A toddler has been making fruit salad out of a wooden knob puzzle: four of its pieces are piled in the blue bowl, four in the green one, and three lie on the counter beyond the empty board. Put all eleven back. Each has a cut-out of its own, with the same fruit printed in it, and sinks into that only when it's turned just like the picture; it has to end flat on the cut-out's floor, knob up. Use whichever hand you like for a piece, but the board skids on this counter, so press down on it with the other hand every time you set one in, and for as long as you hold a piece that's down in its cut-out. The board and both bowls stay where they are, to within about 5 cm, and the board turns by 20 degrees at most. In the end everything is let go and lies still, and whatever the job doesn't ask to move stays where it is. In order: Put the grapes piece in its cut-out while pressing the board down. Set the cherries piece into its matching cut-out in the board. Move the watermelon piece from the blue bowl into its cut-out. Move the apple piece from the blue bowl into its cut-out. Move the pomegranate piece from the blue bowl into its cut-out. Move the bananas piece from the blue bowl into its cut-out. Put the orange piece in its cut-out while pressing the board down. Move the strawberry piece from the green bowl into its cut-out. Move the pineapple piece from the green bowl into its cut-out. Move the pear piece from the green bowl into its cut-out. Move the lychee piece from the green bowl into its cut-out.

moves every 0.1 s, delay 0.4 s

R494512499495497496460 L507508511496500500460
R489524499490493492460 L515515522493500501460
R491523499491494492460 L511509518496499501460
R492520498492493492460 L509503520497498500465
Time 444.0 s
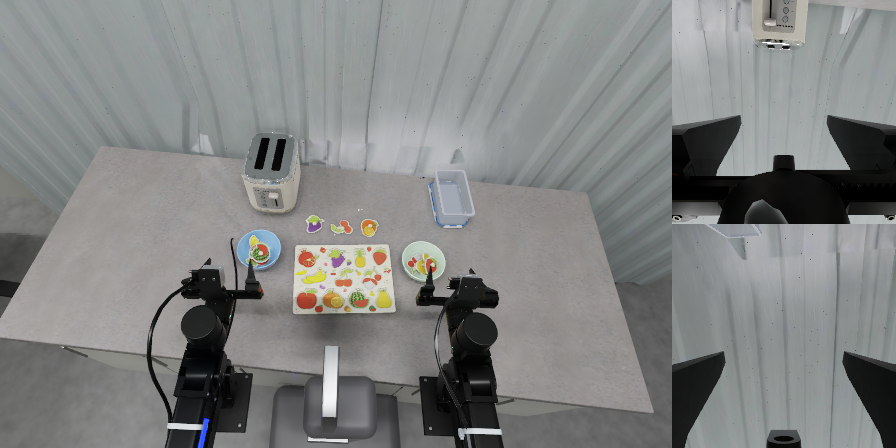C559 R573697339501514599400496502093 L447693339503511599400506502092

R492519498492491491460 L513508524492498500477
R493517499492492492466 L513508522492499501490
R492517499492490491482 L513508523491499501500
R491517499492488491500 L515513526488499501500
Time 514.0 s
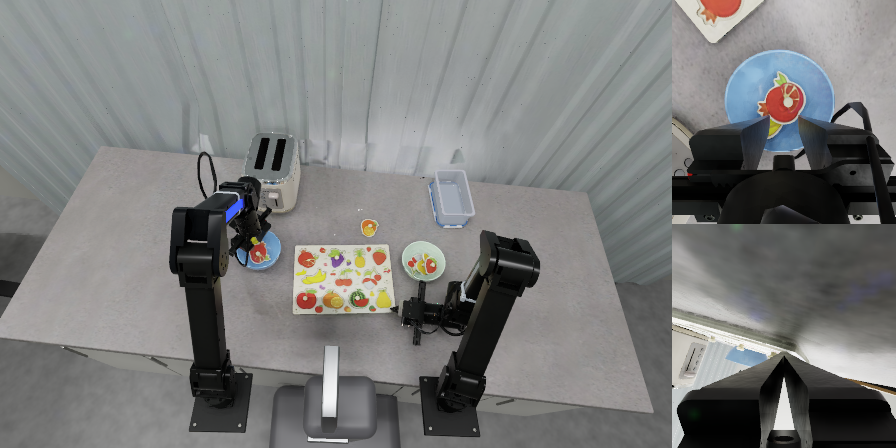C559 R548757334421554528486529405000 L448743375500600500446500416030

R509513498497501491500 L495501504
R509513498497501491500 L495501504
R509513498497501491500 L496501505
R509513498497501491500 L497501504501500499500
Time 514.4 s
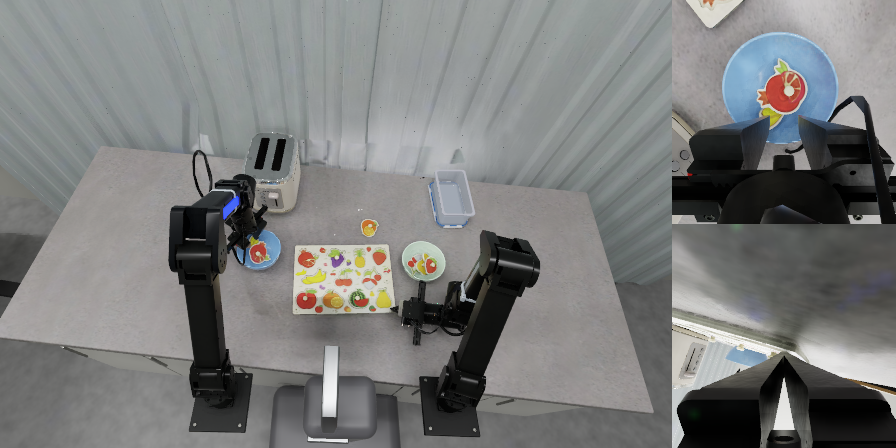C559 R548757334421554528486529405000 L446743377500600500446500416030

R509513498497501491500 L499500502
R509513498497501491500
R509513498497501491500 L502498502
R509513498497501491500 L502498502
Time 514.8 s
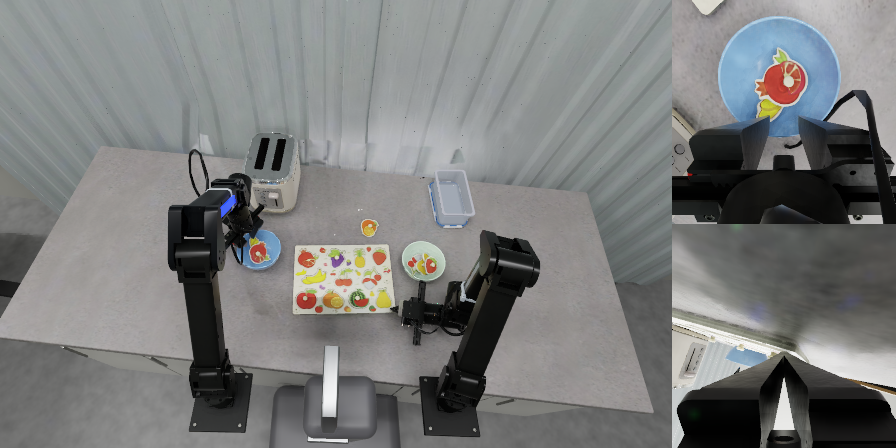C559 R548757334421554528486529405000 L443744378500600500446500416030

R509513498497501491500 L502498501
R509513498497501491500 L502498501
R509513498497501491500 L502498501
R509513498497501491500 L502499501
R509513498497501491500 L501499501
R509513498497501491500
R509513498497501491500
R509513498497501491500
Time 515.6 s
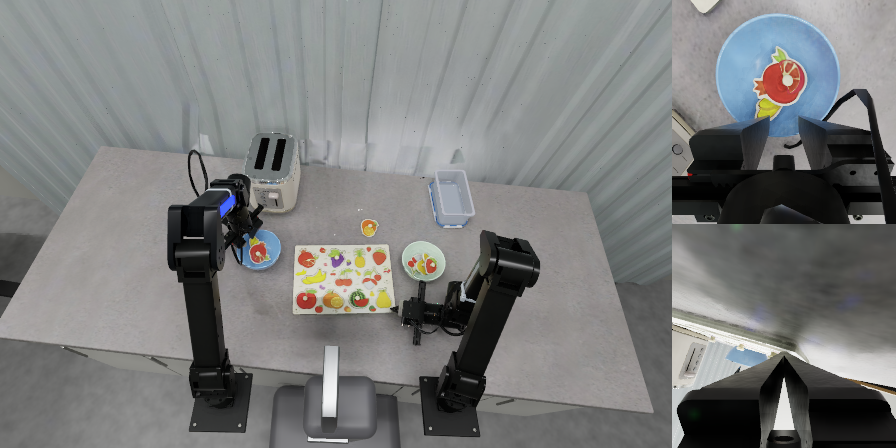C559 R548757334421554528486529405000 L443745378500600500446500416030

R509513498497501491500 L503500498503506501494
R509513498497501491500 L505501495506513503494
R509513498497501491500 L505501495507519504500
R509513498497501491500 L505501498508521505500
R509513498497501491500 L503501499509521506500
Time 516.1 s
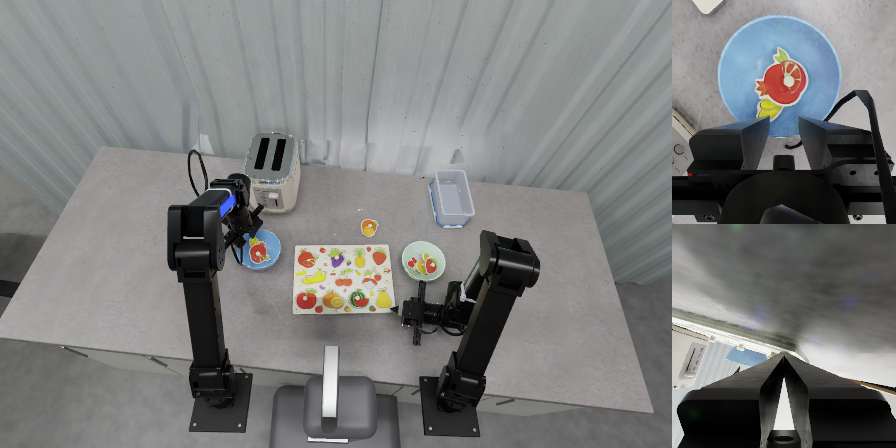C559 R548757334421554528486529405000 L443745378501600501446501416029

R509513498497501491500 L502502498509520507500
R509513498497501491500 L502502499509520507500
R509513498497501491500 L503501499508520507500
R509513498497501491500 L503501500508520508500
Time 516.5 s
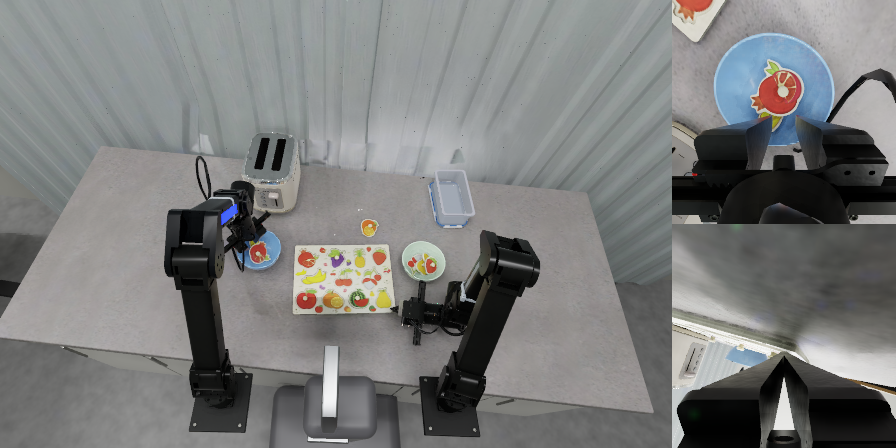C559 R548757334421554528486529405000 L445745375498600509430505429024

R509513498497501491500 L503501500508520509500
R509513498497501491500 L503502500508520509500
R509513498497501491500 L503502500508520509500
R509513498497501491500 L503503501508520510500
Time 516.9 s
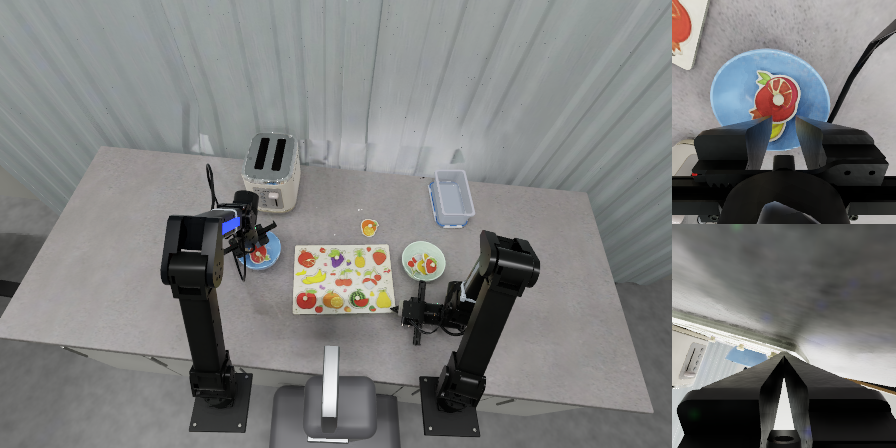C559 R548757334421554528486529405000 L447746373495598519415505448024

R509513498497501491500 L503503501508519510500
R509513498497501491500 L503504503508519510500
R509513498497501491500 L502505504508519511500
R509513498497501491500 L501505506506513508500
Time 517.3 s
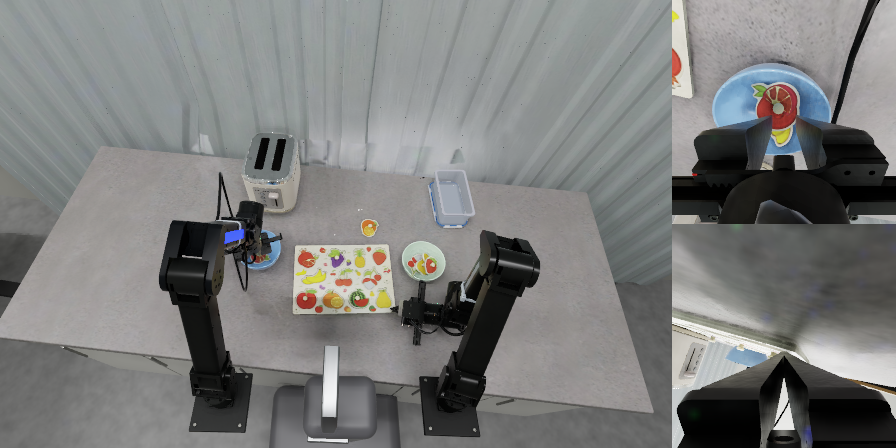C559 R548757334421554528486529405000 L448747371491595528404500470024

R509513498497501491500 L501505506504507504500
R509513498497501491500 L500507506503503502500
R509513498497501491500 L500509503501503502500
R509513498497501491500 L500508503501502502500
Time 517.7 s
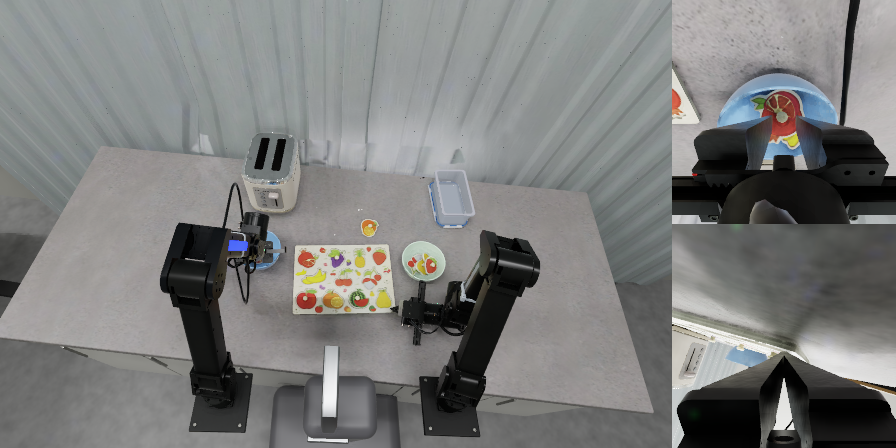C559 R548757334421554528486529405000 L449750371488592538401490492024

R509513498497501491500 L500504503
R509513498497501491500 L500502502
R509513498497501491500
R509513498497501491500
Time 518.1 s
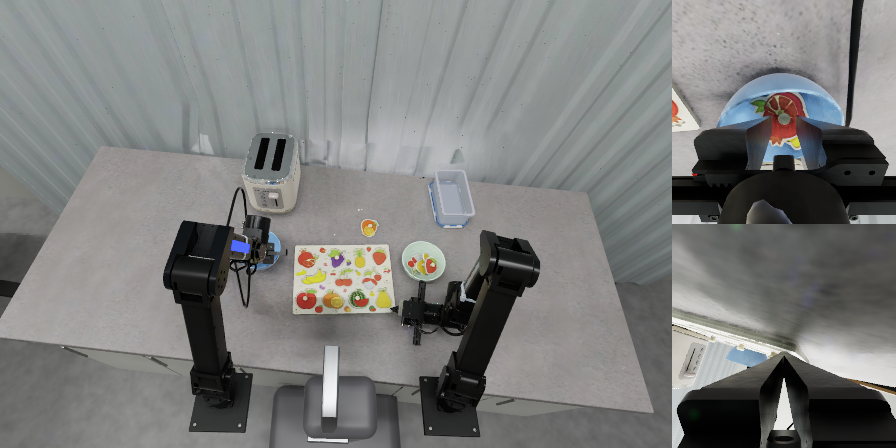C559 R548757334421554528486529405000 L449752372487590541401488496024

R509513498497501491500
R509513498497501491500
R509513498497501491500
R509513498497501491500
R509513498497501491500
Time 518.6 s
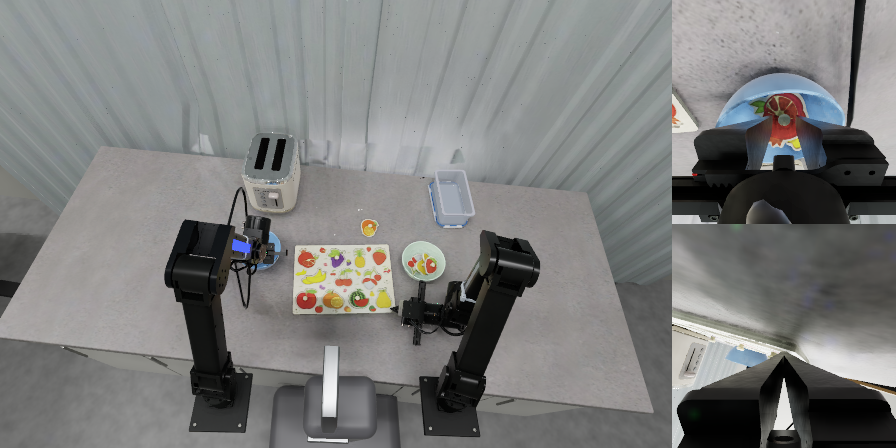C559 R548757334421554528486529405000 L449752373487590541401487496024

R509513498497501491500
R509513498497501491500 L500500500500500500476
R509513498497501491500 L500499500500500500476
R509513498497501491500 L500499500500500500488
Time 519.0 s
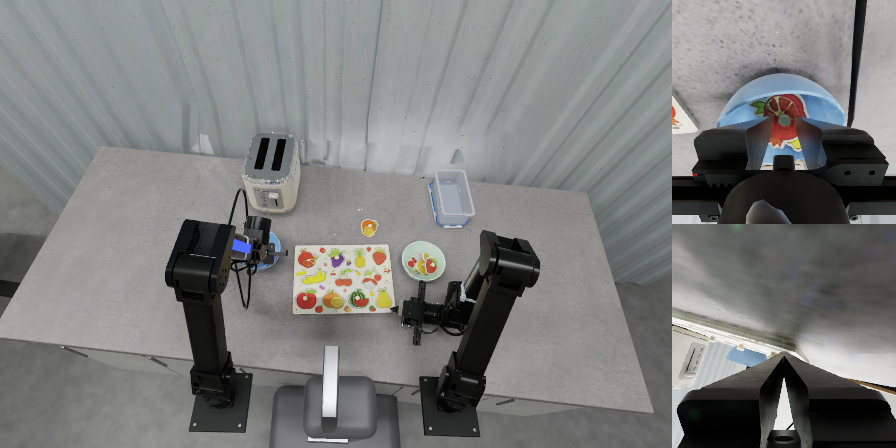C559 R548757334421554528486529405000 L449753373487590542401487497024

R509513498497501491500 L500499500500501500490
R509513498497501491500 L500491498500501500490
R509513498497501491500 L501483496500500500490
R509513498497501491500 L505470495498497497490
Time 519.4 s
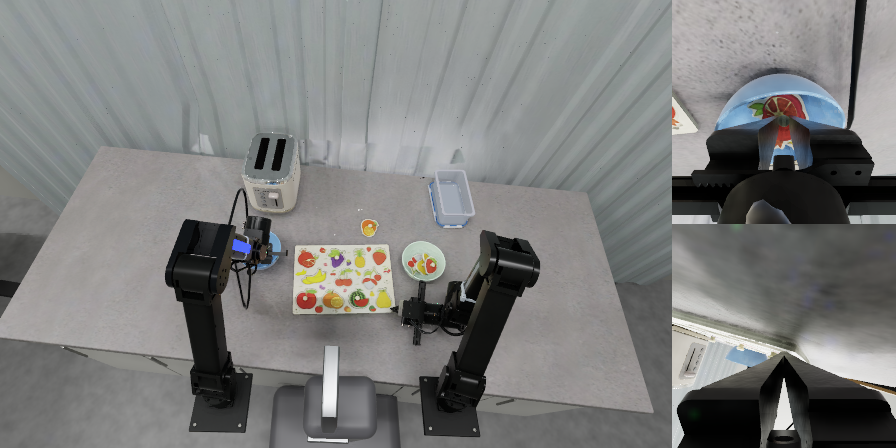C559 R548757334421554528486529405000 L449753373487590542401487497011

R509513498497501491500 L509462493496494495490
R509513498497501491500 L517466492493489492490
R509513498497501491500 L523474491491485489490
R509513498497501491500 L529487491488483488490
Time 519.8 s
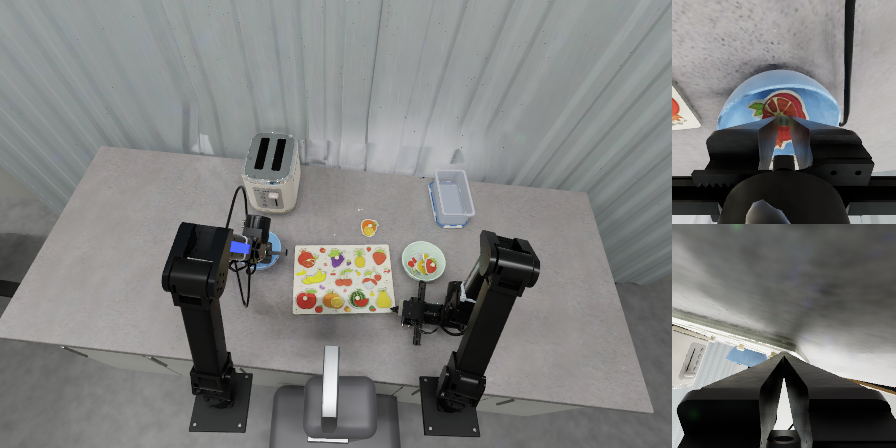C559 R548757334421554528486529405000 L450749372487590541401487497011

R509513498497501491500 L531493493488482489490
R509513498497501491500 L534504495488482490490
R509513498497501491500 L533510495487481491490
R509513498497501491500 L531515497487481491490
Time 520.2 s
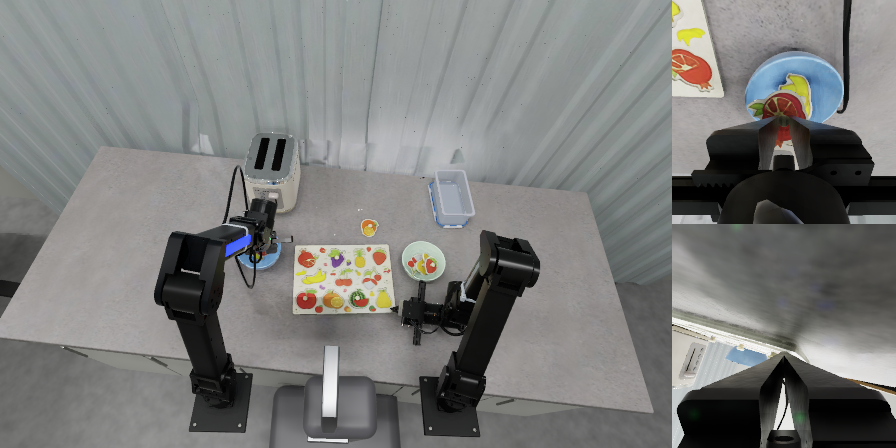C559 R548757334421554528486529405000 L456737371490594534401495485011

R509513498497501491500 L529517498487481492490
R509513498498501491500 L527520497487481493490
R509513498497501491500 L525521497487481494490
R509512498497501491500 L515514497491487496490
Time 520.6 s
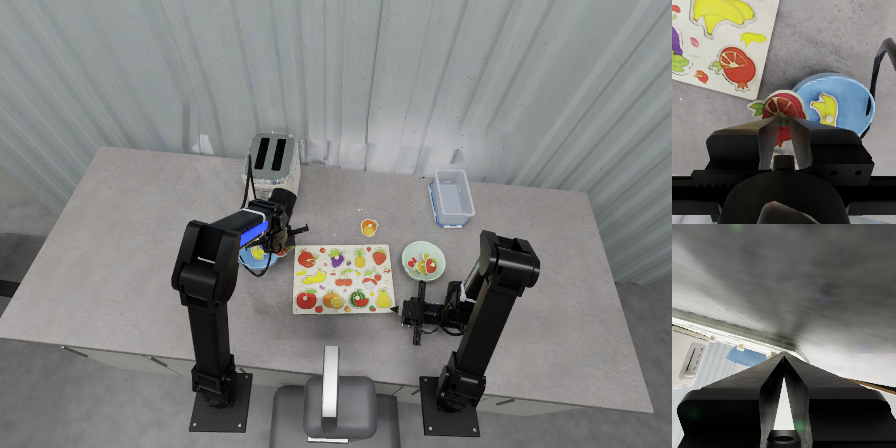C559 R548757334421554528486529405000 L469738372496598519406503465011

R509513498497501491500 L511513496492489497490
R509513498497501491500 L510513497493491498490
R509513498497501491500 L511515497493491498490
R509513498497501491500 L509512496494492498490
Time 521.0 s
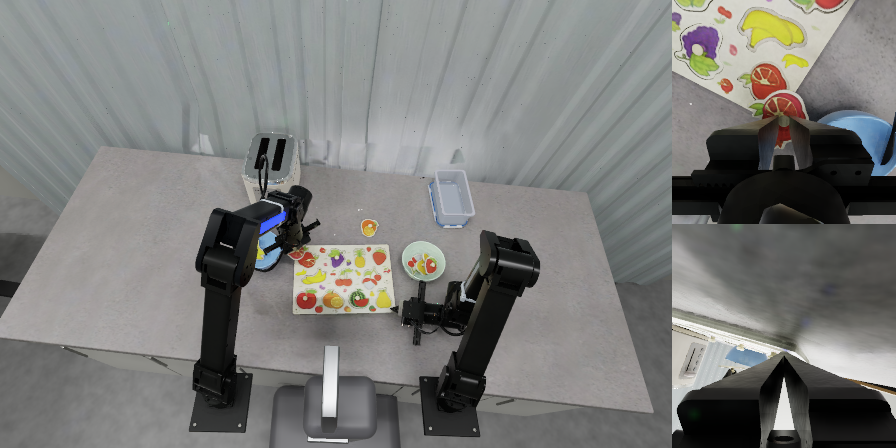C559 R548757334421554528486529405000 L479745372502600505416505446011

R509513498497501491500 L505507497495495499490
R509513498497501491500 L503507497496497500490
R509513498497501491500 L502507496497498500490
R509513498497501491500 L502509495497498500490
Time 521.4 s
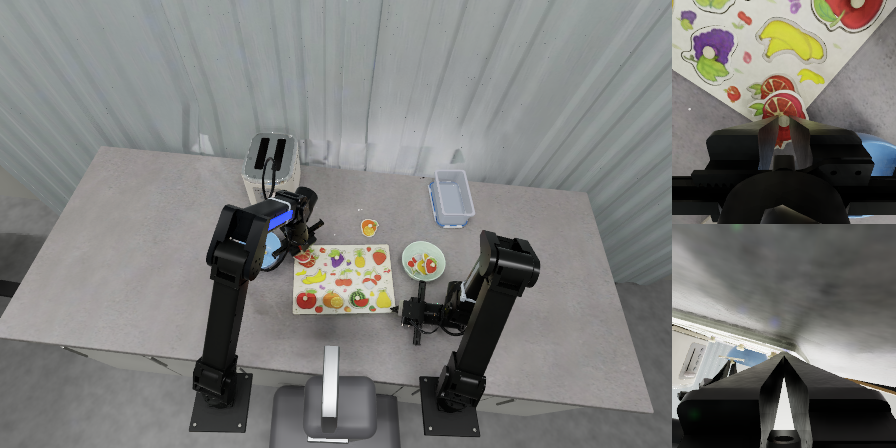C559 R548757334421554528486529405000 L483750373505600499423503437011

R509513498498501491500 L502508497498498500490
R509513498497501491500 L503508497498498500490
R509513498497501491500 L503507498
R509513498497501491500 L502505498
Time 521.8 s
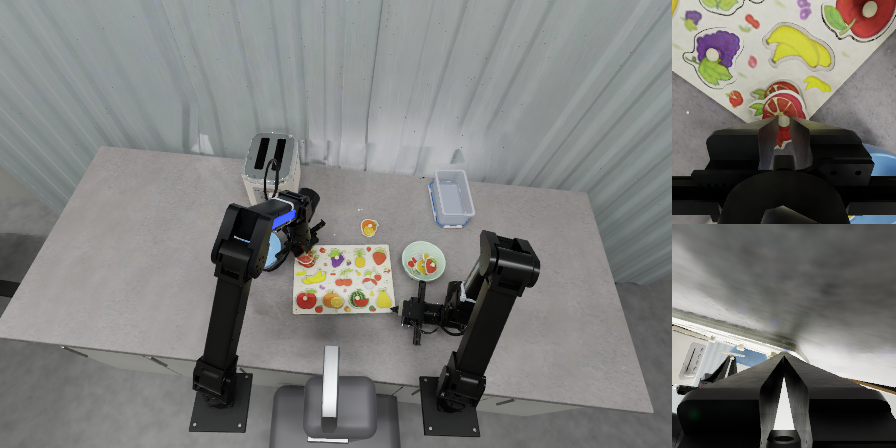C559 R548757334421554528486529405000 L484752372506600497425502434011

R509513498497501491500 L500503498
R509513498497501491500 L499501498
R509513498497501491500 L499501498
R509513498497501491500 L499501498
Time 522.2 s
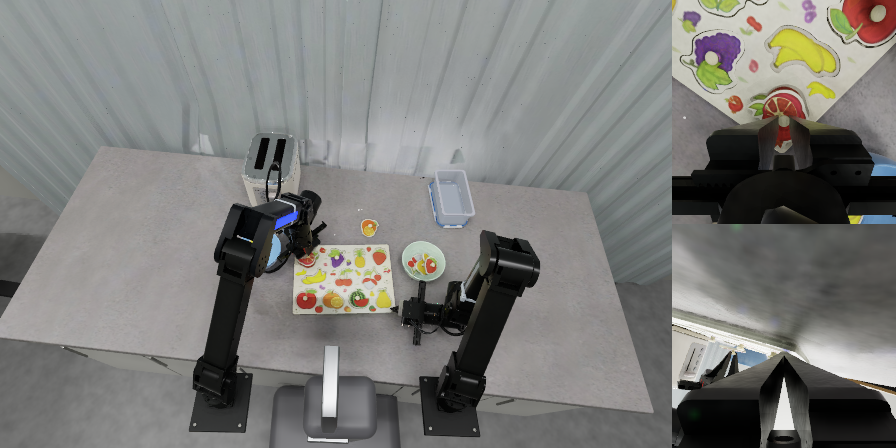C559 R548757334421554528486529405000 L486754372506600496426502433011

R509513498497501491500 L499501498
R509513498497501491500
R509513498497501491500
R509513498497501491500
R509513498497501491500 L500501499496501501490
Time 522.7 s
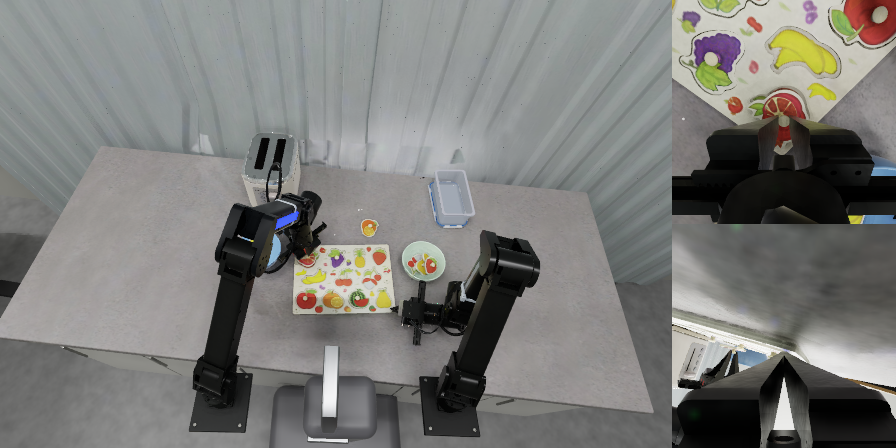C559 R548757334421554528486529405000 L486755372506600495426501433011

R509513498497501491500 L500502499493502501490
R509513498498501491500 L500502498495503501490
R509513498497501491500 L499502497497503500490
R509513498497501491500 L499502499
R509513498497501491500 L500503499
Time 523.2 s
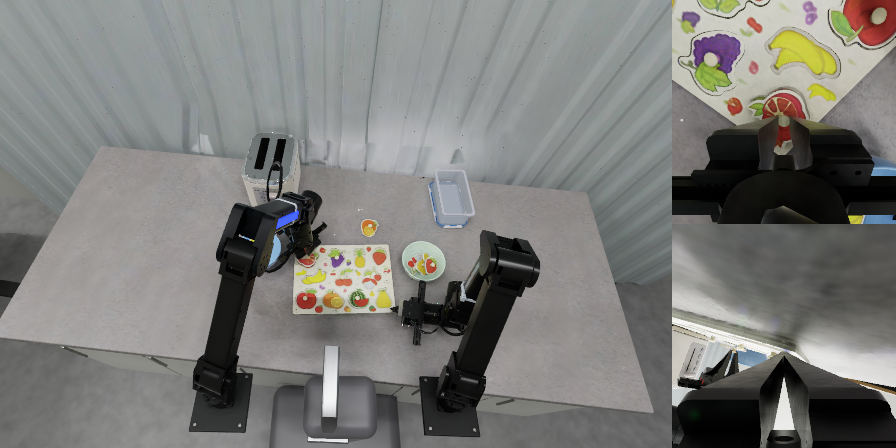C559 R548757334421554528486529405000 L486755372506600493426499433011

R509513498497501491500 L500505500
R509513498497501491500 L500506500
R509513498497501491500 L500504501
R509513498497501491500 L500504500
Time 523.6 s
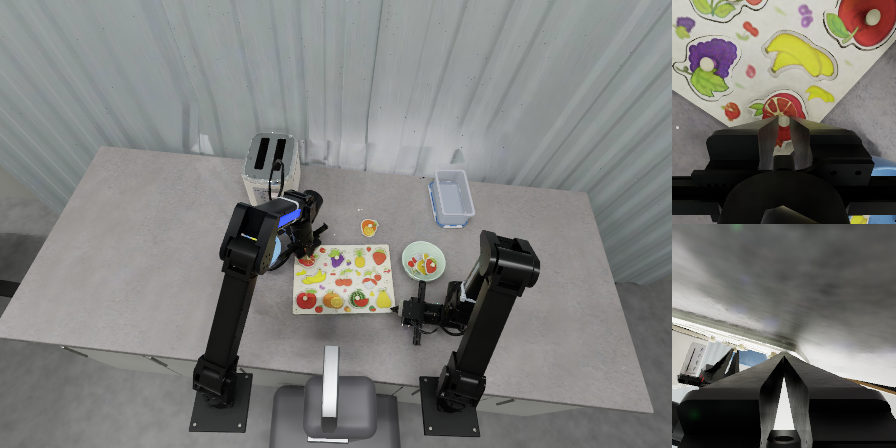C559 R548757334421554528486529405000 L486756371505599489424496435011

R509513498497501491500 L500504500
R509513498497501491500 L500504501
R509513498497501491500 L499504501
R509513498497501491500 L499504501
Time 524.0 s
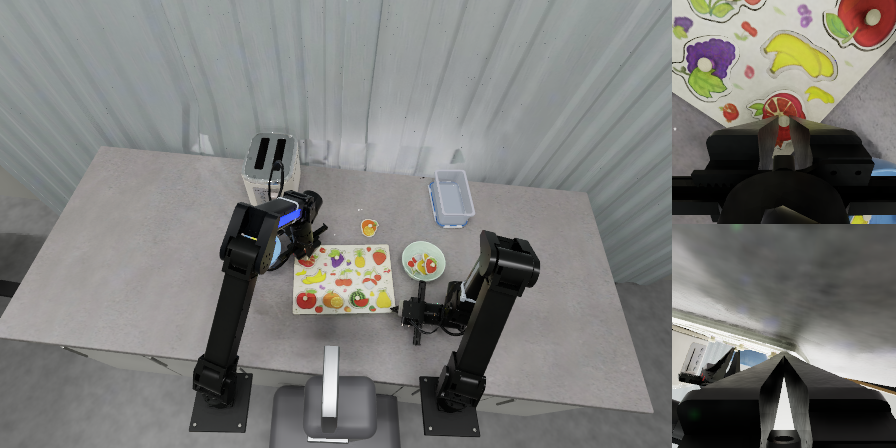C559 R548757334421554528486529405000 L486757371506599488424496435011

R509513498497501491500 L499504501
R509513498497501491500 L499503501
R509513498497501491500 L499503503
R509513498497501491500 L498503505
R509513498497501491500 L498503506
R509513498497501491500 L499503506
R509513498497501491500 L499501504
R509513498497501491500 L499500503
R509513498497501491500 L499501501
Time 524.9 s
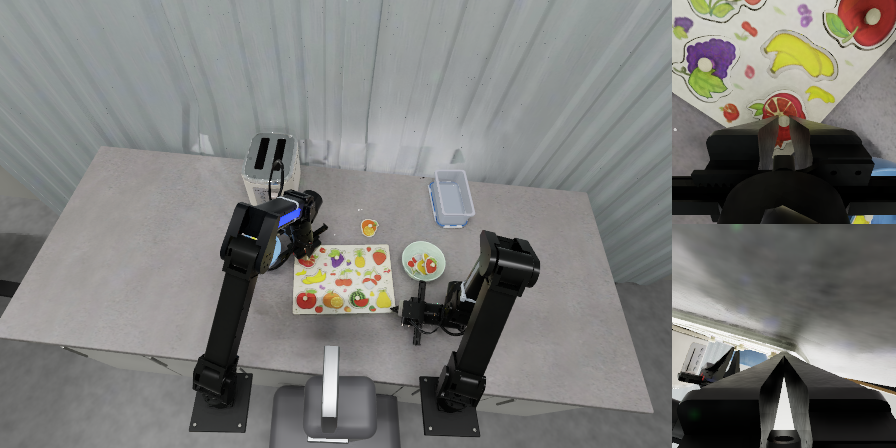C559 R548757334421554528486529405000 L486757372506599488424496435011

R509513498497501491500 L500501498
R509513498497501491500
R509513498497501491500
R509513498497501491500
